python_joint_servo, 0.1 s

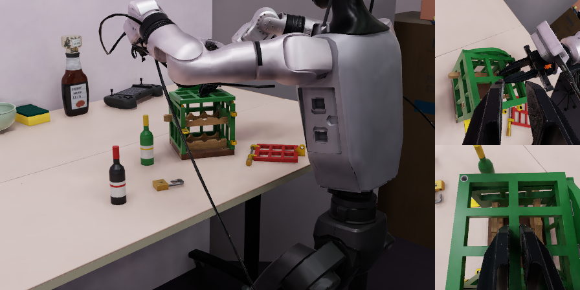R joints -87 -39 53 14 70 59 17, 358 21 142, 31 64 -70, 87 -49 -8, 10. L joints -76 64 -29 24 -85 71 -38, 350 105 238, 34 -84 -42, -63 -54 56, 19. Camera -585 954 466, 66 -68 -32, -72 -69 0
right.servo_j([-1.512, -0.672, 0.924, 0.244, 1.227, 1.028, 0.303])
right.gripper.move(0.010)
left.servo_j([-1.331, 1.119, -0.514, 0.414, -1.477, 1.248, -0.664])
left.gripper.move(0.019)

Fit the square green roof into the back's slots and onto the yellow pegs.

right.servo_j([-1.498, -0.684, 0.926, 0.207, 1.220, 1.021, 0.276])
right.gripper.move(0.000)
